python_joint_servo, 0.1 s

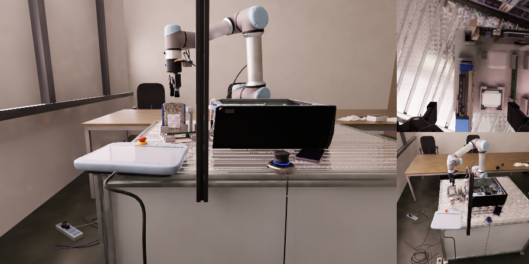R joints 29 -82 102 -109 -88 11, 383 -390 191, 0 0 -100, 95 32 0, 88. Camera 1559 -277 255, -98 0 -20, 0 100 0
arm.servo_j([0.513, -1.439, 1.780, -1.906, -1.541, 0.189])
arm.gripper.move(0.088)

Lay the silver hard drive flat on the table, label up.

arm.servo_j([0.508, -1.432, 1.773, -1.904, -1.541, 0.192])
